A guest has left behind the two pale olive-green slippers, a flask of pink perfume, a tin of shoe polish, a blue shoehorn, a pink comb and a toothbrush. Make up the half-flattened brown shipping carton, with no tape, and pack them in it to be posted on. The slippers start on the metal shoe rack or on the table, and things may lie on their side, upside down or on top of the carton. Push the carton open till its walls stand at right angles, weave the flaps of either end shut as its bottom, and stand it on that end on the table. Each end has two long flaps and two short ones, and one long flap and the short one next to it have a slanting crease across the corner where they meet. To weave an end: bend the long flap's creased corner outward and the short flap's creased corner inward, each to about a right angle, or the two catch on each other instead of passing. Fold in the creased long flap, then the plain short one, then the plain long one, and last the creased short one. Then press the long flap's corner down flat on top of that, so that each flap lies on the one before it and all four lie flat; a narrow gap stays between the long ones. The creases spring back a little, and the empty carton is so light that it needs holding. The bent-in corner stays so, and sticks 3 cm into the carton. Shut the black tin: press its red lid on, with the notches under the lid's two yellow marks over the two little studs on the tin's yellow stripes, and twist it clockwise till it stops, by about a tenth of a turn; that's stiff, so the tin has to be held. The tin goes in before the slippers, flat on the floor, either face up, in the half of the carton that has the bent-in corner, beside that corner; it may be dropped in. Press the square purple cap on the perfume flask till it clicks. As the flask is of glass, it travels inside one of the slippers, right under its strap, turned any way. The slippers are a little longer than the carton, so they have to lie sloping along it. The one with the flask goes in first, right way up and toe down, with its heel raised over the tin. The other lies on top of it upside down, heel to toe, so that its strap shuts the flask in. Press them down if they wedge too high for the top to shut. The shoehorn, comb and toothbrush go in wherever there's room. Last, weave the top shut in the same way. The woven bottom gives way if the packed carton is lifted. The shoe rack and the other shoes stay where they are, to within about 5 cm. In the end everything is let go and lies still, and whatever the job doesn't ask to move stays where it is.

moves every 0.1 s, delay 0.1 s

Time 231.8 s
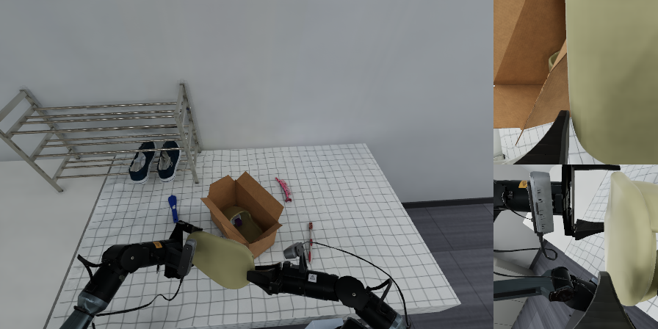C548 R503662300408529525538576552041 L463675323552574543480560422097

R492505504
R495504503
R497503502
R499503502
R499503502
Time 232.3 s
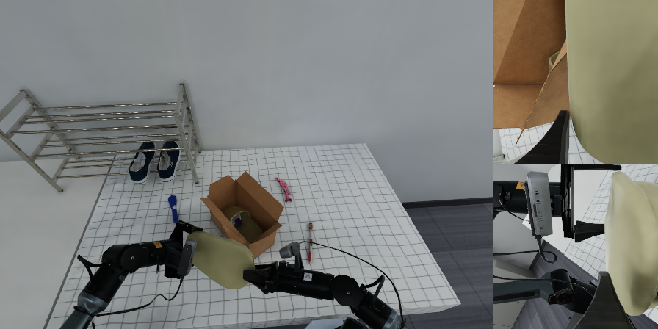C548 R501662301408529525539576552041 L463675323552574543480560422097

R499503502
R499503501
R499502501
hold
hold
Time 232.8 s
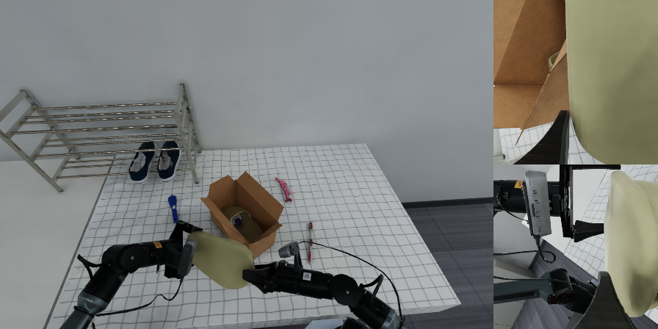C548 R501663301408530525539576552041 L463675323552574543480560422097

R500500500500500500460
R500500499500500500460
R500500499500500500475
R500500499501500500484
R500499500501500500484
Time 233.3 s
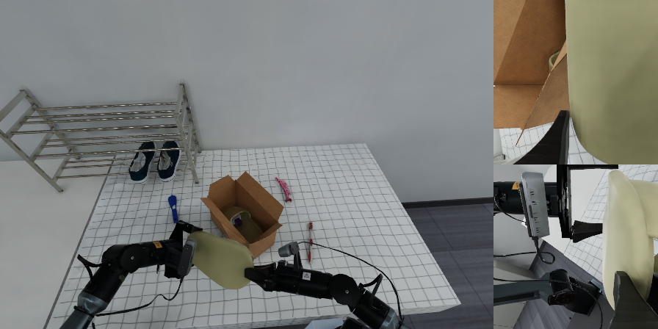C548 R501663301408530525539577550016 L464675323552573543480560423097

R500500500501500500485
hold
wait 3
L500500500499500500514
hold
hold
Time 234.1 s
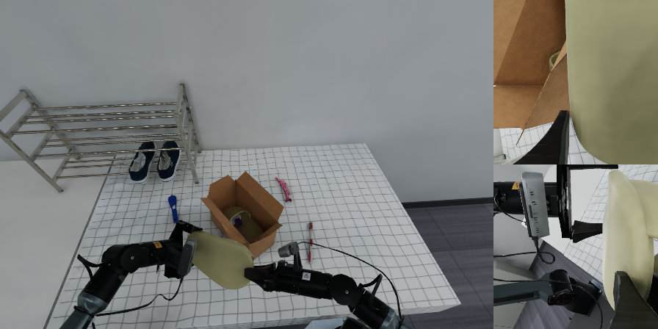C548 R501664301408530525539576552016 L463675324552574543480560422099

hold
hold
hold
hold
hold
